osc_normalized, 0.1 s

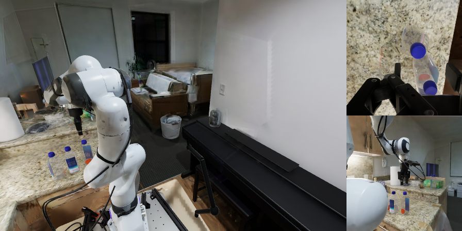R 474 144 250, 1 2 -100, -100 -2 -1, 66. Camera -576 45 757, 80 -43 -41, -47 -88 0

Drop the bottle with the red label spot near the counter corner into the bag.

[0.000, 0.000, 0.000, -0.004, -0.006, 0.002, -0.49]
